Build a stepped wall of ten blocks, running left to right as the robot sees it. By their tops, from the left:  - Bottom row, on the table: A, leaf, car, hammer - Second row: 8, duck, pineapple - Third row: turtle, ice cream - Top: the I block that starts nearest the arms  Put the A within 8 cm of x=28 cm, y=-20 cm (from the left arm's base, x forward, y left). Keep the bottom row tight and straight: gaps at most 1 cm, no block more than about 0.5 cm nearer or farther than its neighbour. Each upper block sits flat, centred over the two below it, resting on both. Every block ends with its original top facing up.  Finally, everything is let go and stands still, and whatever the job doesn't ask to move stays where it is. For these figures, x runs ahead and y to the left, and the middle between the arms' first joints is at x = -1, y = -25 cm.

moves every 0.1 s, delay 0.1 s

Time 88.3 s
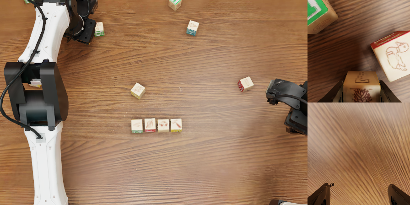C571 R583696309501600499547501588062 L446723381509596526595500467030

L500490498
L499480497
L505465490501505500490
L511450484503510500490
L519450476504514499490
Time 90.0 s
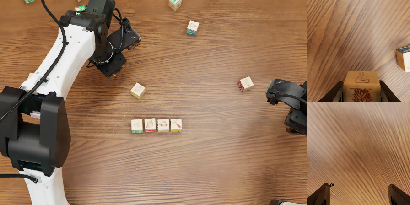C571 R583696309501600499547501588062 L473707348518597514563499422030

L531487461502518496490
L530487461502518496490
L530488461502517496490
L530488461502517496490
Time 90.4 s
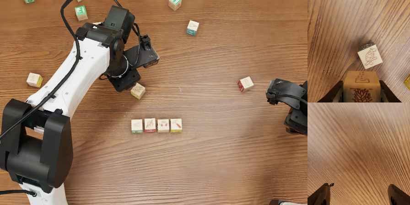C571 R583696309501600499547501588062 L482706337521597510547499412030

L529489460501517495490
L529490460501517495490
L528490459501517496490
L528491459501517496490
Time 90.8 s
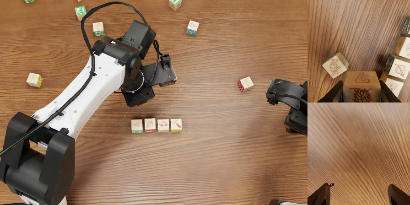C571 R583696309501600499547501588062 L492704326523597506530499405030

L529497461500517496490
L528503463499516496490
L525507467499515496490
L516504475499510496490
